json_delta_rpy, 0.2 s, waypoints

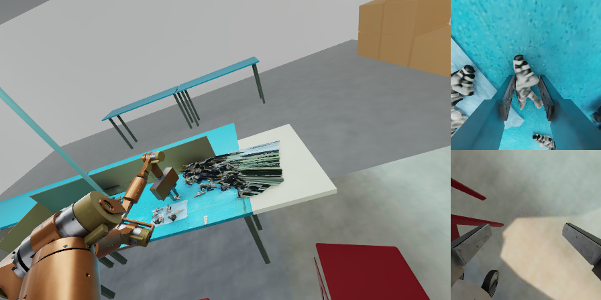R 575 -423 -230, 43 1 -90, 0 -100 -1, 84. L 518 903 14, 0 0 -100, 95 32 0, 25. Base. Head 43 41. Camera 286 28 698, 52 67 -54, 60 -73 -33

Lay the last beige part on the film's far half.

{"right": {"position": {"x": 0.6, "y": 0.5, "z": 0.1}, "rotation": {"roll": 0.0, "pitch": 0.0, "yaw": 0.1}}, "left": {"position": {"x": -2.8, "y": -7.8, "z": 33.9}, "rotation": {"roll": 0.4, "pitch": 0.1, "yaw": 0.4}, "grip": 0.26}, "head": {"pan": -0.1, "tilt": 0.0}}
